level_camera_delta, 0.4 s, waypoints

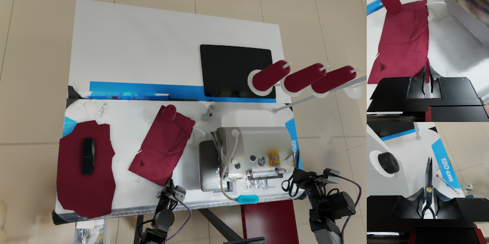R 691 717 -60, 22 50 84, 96 2 -27, 25. L 106 827 -104, 35 40 85, 90 12 -42, 9. Camera 852, 20 96 20, 98 -20 0

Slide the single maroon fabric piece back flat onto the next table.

R503551583503475499475 L488489546502498498491
